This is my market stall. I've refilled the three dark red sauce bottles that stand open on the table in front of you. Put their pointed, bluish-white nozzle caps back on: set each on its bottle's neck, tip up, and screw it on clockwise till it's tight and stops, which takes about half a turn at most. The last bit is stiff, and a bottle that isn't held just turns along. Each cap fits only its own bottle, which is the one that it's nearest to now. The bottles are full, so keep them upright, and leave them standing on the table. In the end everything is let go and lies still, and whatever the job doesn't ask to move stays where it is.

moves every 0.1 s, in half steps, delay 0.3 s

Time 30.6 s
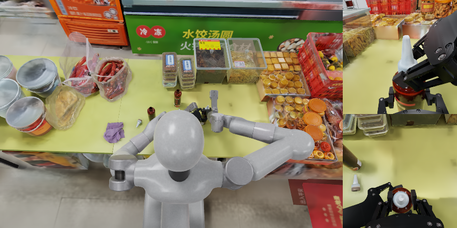C561 R557779411497570571600500504044e628708331 L559792410592524531532501405060e441771335

hold
hold
hold
hold
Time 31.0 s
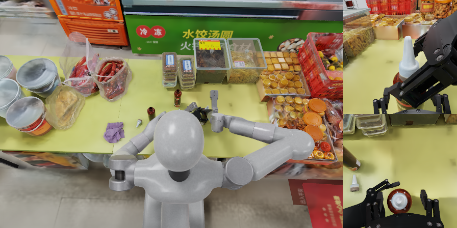C561 R557779411498571571600500503069e628708330 L559792410592524531532501405070e440771336

hold
R502470500507496507500 L476480490505504505500
R506438501516492514500 L450462477510510511500
R511440506520490521500 L451466487519518515500
R507460509518488527500 L465474499523522519500
R509476509515488528500 L478482503524524523500
R509484507515486528500 L483486505524524523500
R509486509516484526500 L485488508523524521500
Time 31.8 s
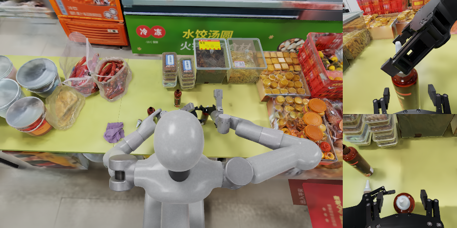C561 R556769412483561577599512512069e633708320 L551787407592530525522511403070e432767337

R511490508514484524500 L485492508523524521500
R511492508516482522500 L487492508524524523500
R509492509517480520500 L489492508524524523500
R509496507517478516500 L489492510523524521500
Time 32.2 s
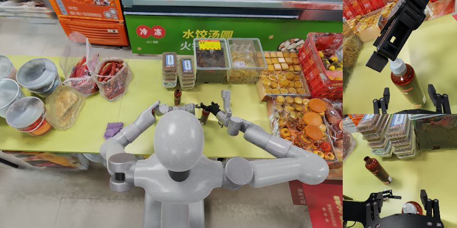C561 R554764413461546580591529528069e636709308 L548785407590540514501529404070e429759345

R507494509518476511500 L491494509521524521500
R507494509520476509500 L493494507521524521500
R504494510521474507500 L493492507524524523500
R503496508521472503500 L493494507524524523500
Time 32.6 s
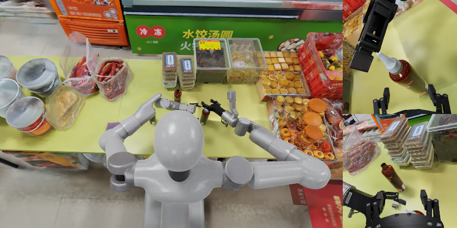C561 R554761414442528576580537548069e636710305 L545784408585553506479543412070e430751353

R501496508522472501500 L495492507523524521500
R502496510522474499500 L493494509523524521500
R499498508522474497500 L493494509521526521500
R500494510523472494500 L495492509521524521500
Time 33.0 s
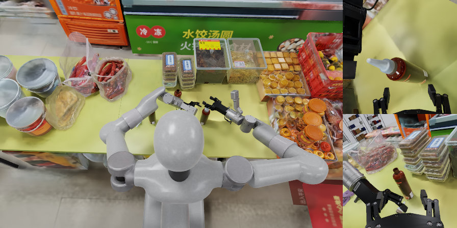C561 R554758416426513566566531568069e636711310 L544784409576565501457551425070e432744359

R498492510523472494500e486520541 L495492509524524523500
R498490512525474492500e484520541 L495494507524526523500
R500496510523474492500 L495494509523526521500
R498492512523474492500 L493494509521524521500e518444522
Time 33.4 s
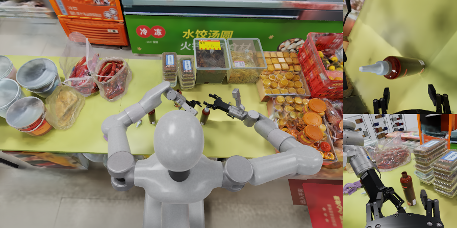C561 R553756417414505550551517585069e634712318 L542783410565576499437553443070e436736364

R497488517525476492500 L493494509522524523500e519440519
R495486519527476490500 L492490513526524522500
R495484519526476488500 L494492511524524523500
R493480521525482490500 L495494509519522519500
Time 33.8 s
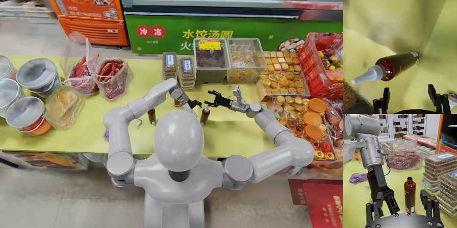C561 R553754418406502533533498594069e630715327 L541783411552585501420549465070e440728368

R494478523521486493500 L498492510517518516500e518452509
R495482519517486493500 L496494511514514514500e513450508
R496486515512492496500 L493494509510510511500
R498486514508498499500 L497496507505506505500
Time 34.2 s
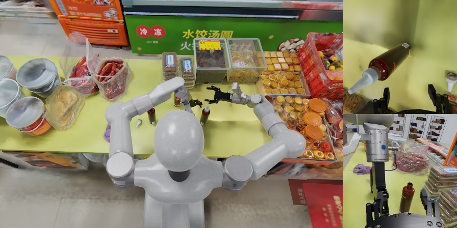C561 R552751421402504519518480596069e625716336 L539781413540591507410541486070e445720370

R498486514 L499496506505504503500
R499484516504502499500 L501496506505504503500e506474501
R498486514504502499500 L501496504505504503500e506470501
R500488512 L497496507505504505500
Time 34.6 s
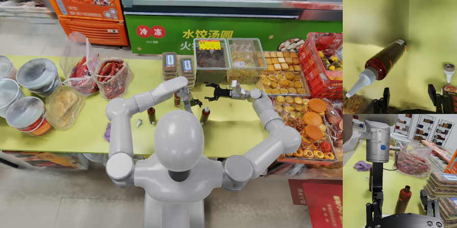C561 R551749424401505514512472595069e622717340 L538781415536593510407536494070e447714371

R498490512504500497500 L499496504
R500490510 L500496502502502502500
R500490510504500499500 L498498502502502502500
R499492508 L500498502503504504500e506480501
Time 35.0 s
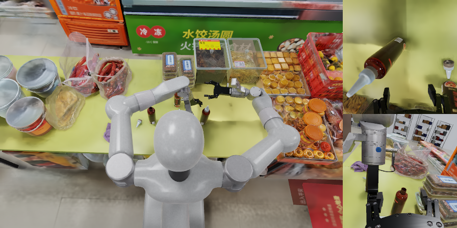C561 R550747426401505515513470595069e621716341 L538780416534593512406534497070e448711371

R499492508 L501498504e506476501
R501492508 L499496506
R501492508502500500500 L499498504502502502500
R499492506
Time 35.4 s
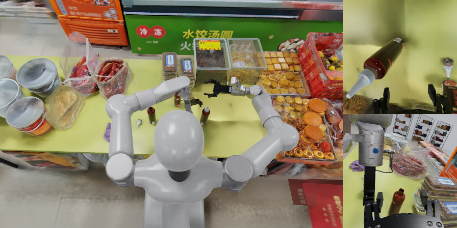C561 R550745428401506515512468594069e620716343 L538780416533594512406533499070e448709371

R499492506504500499500 L500498502502502502500
R501492508 L498498502
R501492508 L500496502502502502500
R499492506 L500498502e504484499
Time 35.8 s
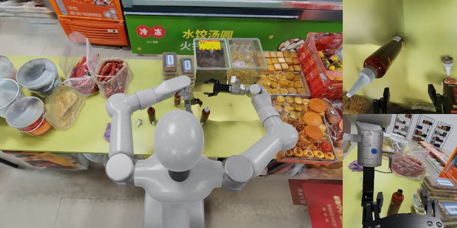C561 R550744429401506515512468594069e619716343 L538779416532594513405532500070e449707371

R499492506 L500498502502502502500e504484499
R501492506502502500500 L497498505
R501492506 L498498502502502502500
R501494506
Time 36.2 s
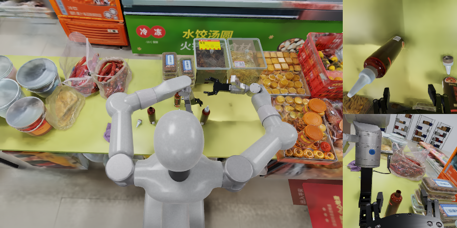C561 R549744430401506515512467593069e619716344 L538779417532594513405532502070e450706371

R501496504
R500496502
hold
hold
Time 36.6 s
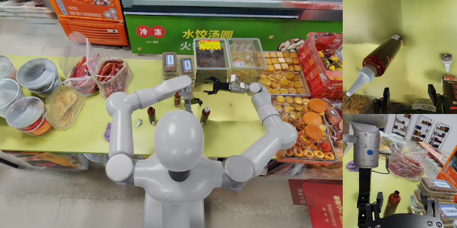C561 R549743430401506515513466593069e618715344 L538779417531594514405531502070e450706371

hold
L491516507499498504500e504510501
L463556522493490509500e509538503
L430606529484482517500e510570500
L408638522477478522500e514588496
L412634504477480520500e515584492
L436596494484486513500e507558493
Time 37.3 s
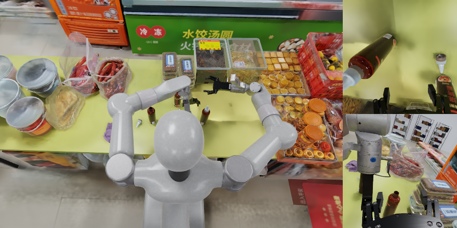C561 R549742431401506515513466593069e618715344 L533786420525596513403525498070e451710371

L475542494493494505500e503526495
L496508499
hold
hold
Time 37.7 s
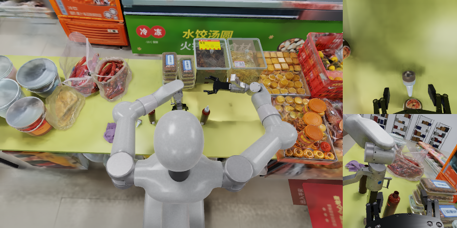C561 R549742431401506516513466593069e618715344 L517809422512599502402512485070e453723370

hold
L500508502498500498478
L500514502498500498478
L500516502500500500485
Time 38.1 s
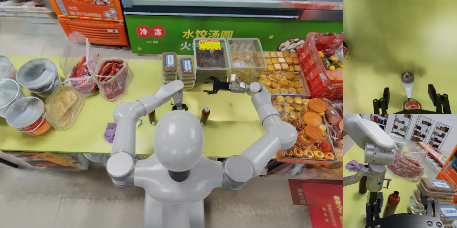C561 R549742431401506516513466593069e618715344 L517808422512599502402512485070e453724370

L500516502
L500512502e509492503
L500512500e509490503
L497508505
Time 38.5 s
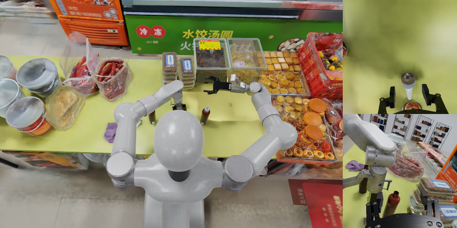C561 R549742431401506516513466593069e618715344 L517810422512599502402513485049e454724370

L498510500
L500512500
L500514500
L500512500
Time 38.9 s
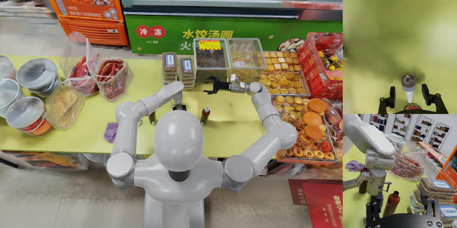C561 R549742431401506516513466593069e618715344 L518813423512599502402513485049e456724370

L500512498
L500512498
L500512500
L500512500
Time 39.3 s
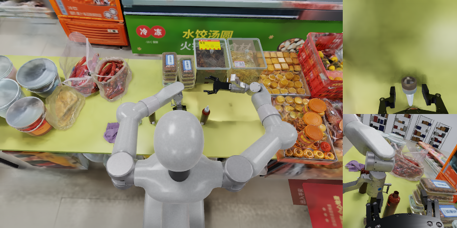C561 R549742431401506516513466593069e618715344 L518815423512599502402513485049e457725370

L500512498
L498512498
L498508500
L498504500
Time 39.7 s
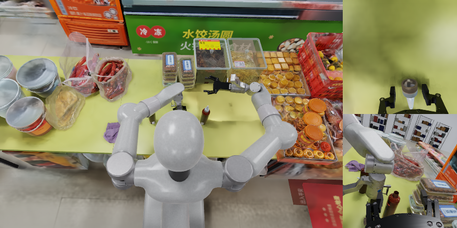C561 R549742431401506516513466593069e618715344 L518816423512599502402513485049e458726369

hold
hold
hold
L500502498500500500462
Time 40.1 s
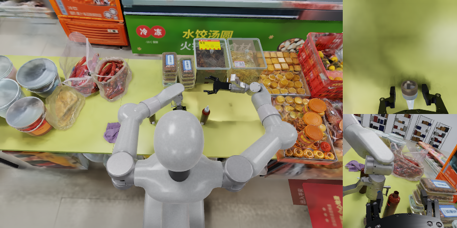C561 R549742431401506516513466593069e618715344 L518817423512599502402512485049e458726369

L500502500500500500462
L500500500500500500474
L498500500500500500484
L500500500500500500484
L500500500500500500484
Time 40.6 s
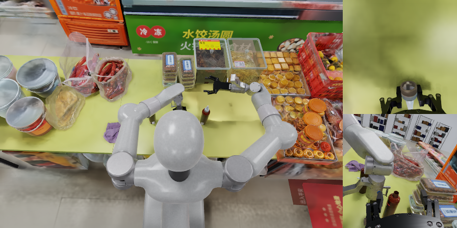C561 R549742431401506516513466593069e618715344 L518818423512599502402513485027e458726369

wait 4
L500486500504500501490
L498474500508500501490
L499462504522502501490
L499458506535504503490
L501452504537506502490
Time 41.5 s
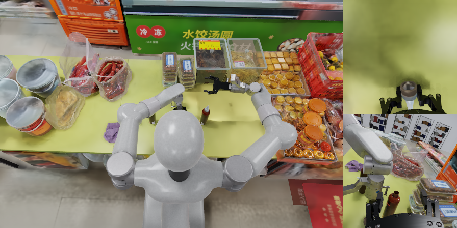C561 R549742431401506516513466593069e618715344 L518816422512599504402512485027e456725370

L501450504536506500490
L499444506536504500490
L499442506537504502490
L500438510537504502490
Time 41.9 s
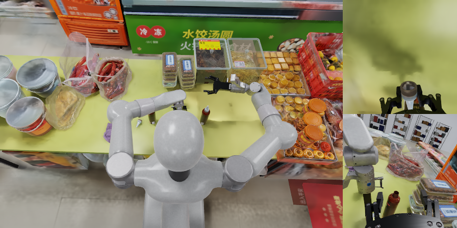C561 R549742431401506516513466593069e618715344 L518808424510596527401514490027e446720370

L498436512537504502490
L497434517539504502490
L497434519537506502490e494456499
L495438521537504502490e500456500
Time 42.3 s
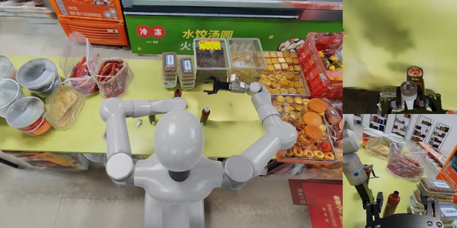C561 R549742431401506516513466593069e618715344 L518796426510585552401514497027e440714370

L494436527539504504490
L496446525537504502490
L496450527537504502490
L494458525537504502490
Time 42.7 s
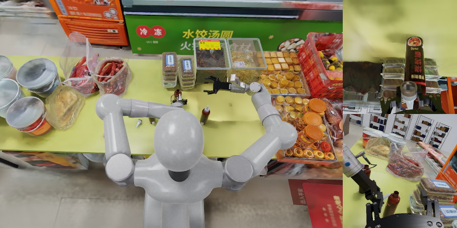C561 R549742431401506516513466593069e618715344 L516783431510567573401512503027e439707370

L496462525537504502490
L494470523535504505490e529482504
L495472523537504504490e535486505
L496474525539504504490
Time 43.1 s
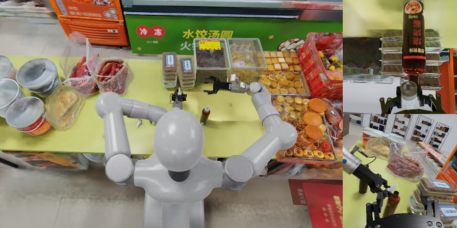C561 R549742431401506516513466593069e618715344 L515773437512544589401509509027e440704370

L495482521537502502490
L495488517535502503490
L497488517535504505490e510546502
L498496510521502503490e496540501
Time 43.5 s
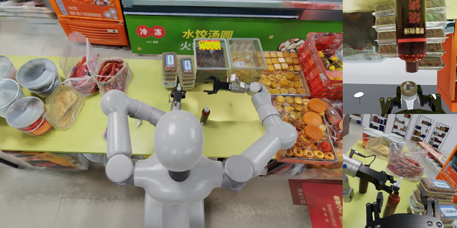C561 R549742431401506516513466593069e618715344 L514766443514515598401504513027e446704371

L492510503
hold
hold
L502496500
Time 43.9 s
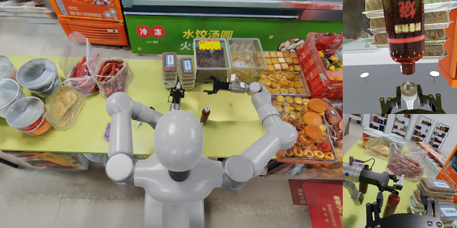C561 R549742431401506516513466593069e618715344 L513765445515500599401499515027e449709371

L502496500
hold
hold
hold
R489520510496502499500e489506510
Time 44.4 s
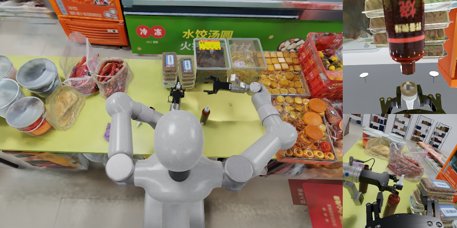C561 R549742431401506516513466593069e618716345 L513765445515500599401500515027e449709371

R456572531482506499500e464522532
R416642546463510496500e434544555
R383692543454512489500e411562563
R375702528455512485500e401566554
R388676507465510485500e409560541
R422618496478506489500e437540522
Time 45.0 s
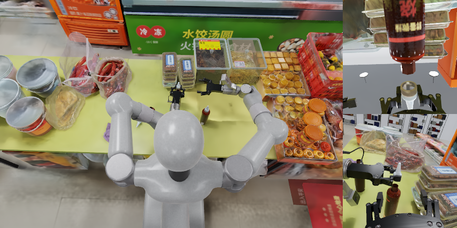C561 R539760439403511522519481596069e610721351 L514764445515500599401500515027e449709371

R465552493491500495500e471520509
R491514497
hold
hold
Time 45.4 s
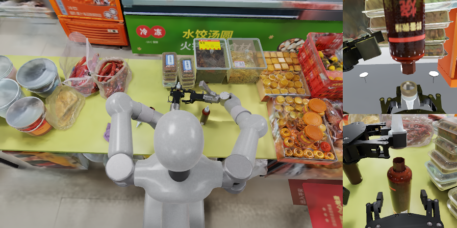C561 R521789441406524524525500597069e595730359 L514764445515500599401500515027e449709371

hold
R492502501 L498510500
R486502502 L498518500
R482502503 L496524501e479538497
R482502503 L496522501e471546494
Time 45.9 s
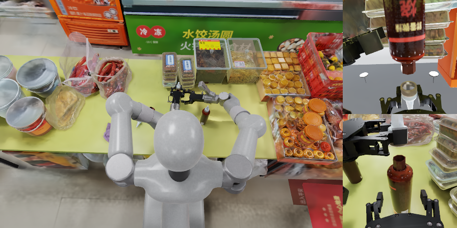C561 R521790442406524524525500597069e594731359 L514764445515500599401500515027e448710371

R490502502 L490518502
R490504502 L494514501
R488504504 L496514501e483530495
R484504502 L496516501e479536493
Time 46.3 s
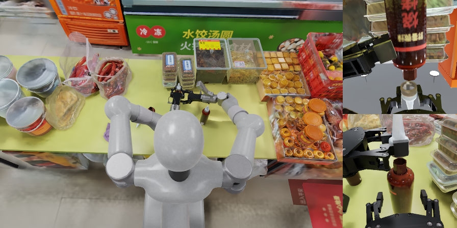C561 R518790442406524524525500597069e592731359 L514768445516499599401500516027e446716371

R488504502 L492520501
R490504502 L496514503
R490502504 L496512501
R490502504 L498510500e487522494
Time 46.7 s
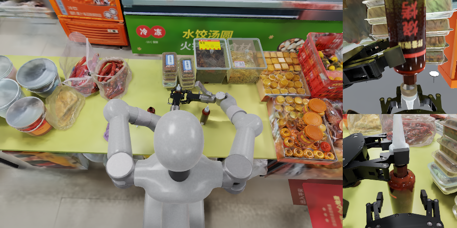C561 R516791442406525524524500597069e591732360 L514770445516499599401500516027e443720370

R490502502 L498510500e485526492
R492502501 L494514501
R492502503 L496512501
R492502503 L498510500
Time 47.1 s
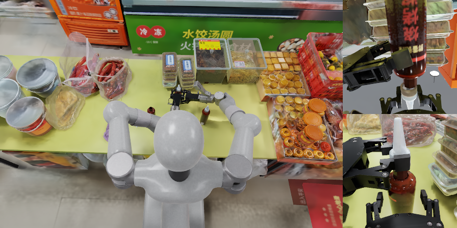C561 R514791443406525524524499597069e589733360 L514771445516499599401500516027e443723369

R492502501 L498508500
R492502501 L500508500e491518493
R492502501 L500510500e489522492
R492502501 L494514501
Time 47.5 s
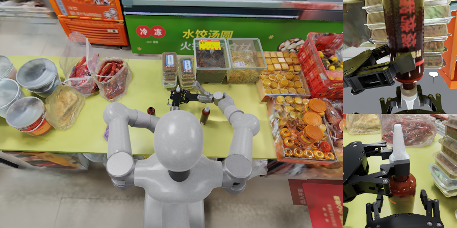C561 R513792443406525524525499597069e588733361 L513773445515499599401500515027e442726368

R492502501 L494510501
R492502501 L496508501
R494502501 L496510501
R496500501 L498508500e491516493
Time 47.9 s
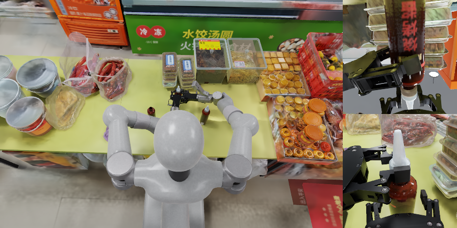C561 R512792444406525524525499597069e587734361 L514774445515499599401500515027e441728368

L498506500e491514493
L494506501
L496504501
L496504501
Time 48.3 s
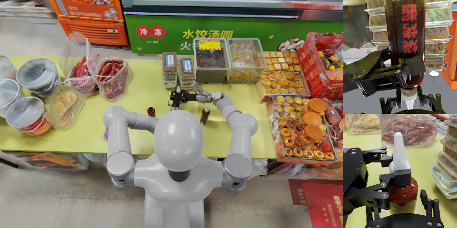C561 R511792444406525524525499597069e586734361 L514775445516499599401500516027e441730367

L496504501
hold
hold
hold
R500500500500500500462 L500504500
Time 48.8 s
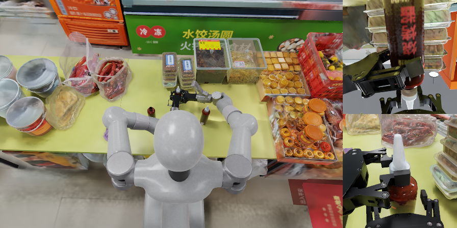C561 R511792444406525524525500597069e586734361 L513775445515499599401500515027e440730367

R500500500500500500462 L500506500
R500500500500500500473 L500508500
R500500498500500500484 L500508500
R500500498500500500484 L500510498e491520491
R500500498500500500484 L500514498e490526489
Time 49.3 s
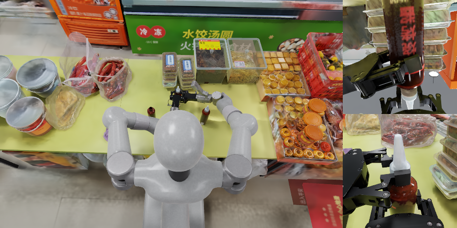C561 R511792444406525524525500597049e586734361 L513775445515499599401500515027e440731367

L498516498
L500516498
L499516496496516503490
L499516496496534503490
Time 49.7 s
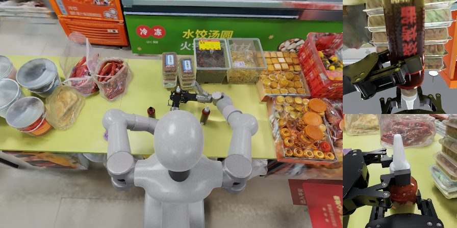C561 R511792444406524525526500597049e586734361 L514775445515498599401501515027e438733366

R495500495 L495516495496540503490e432488482
R495500495 L495516495496538503490e438488481
R493500495 L493516495496520503490
R493500497 L493516495
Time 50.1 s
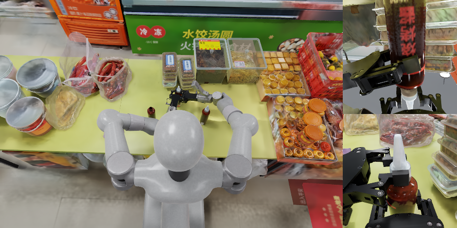C561 R512792445406525525526500597049e586734361 L514775445531498595405500531027e433732364

R495500497 L495516497
R495500497 L497516496
R495500497 L497516496
R495500497 L497516496
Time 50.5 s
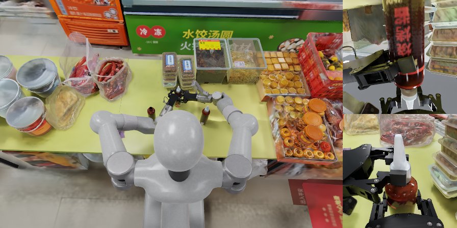C561 R511792444406525525526500597049e586734361 L514775445543498590410500543027e426730362

R495500497 L497516496
R495500497 L497516496
R495500497 L497516496498500502532
R495500497 L497516496498500502532
L497510496498500500525
R505500503 L502496500500500500507
R505500503 L502496500
R503500504 L500496502
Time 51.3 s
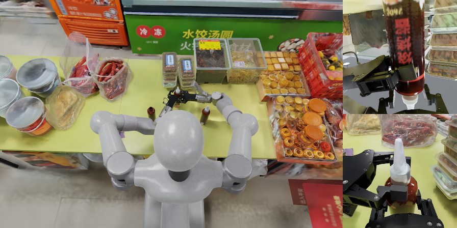C561 R510792443406524524525500597049e586734361 L514778445543500590410500543054e426731362

hold
L500490500
L500482500
L499490504490490504500
L497502509481480507500
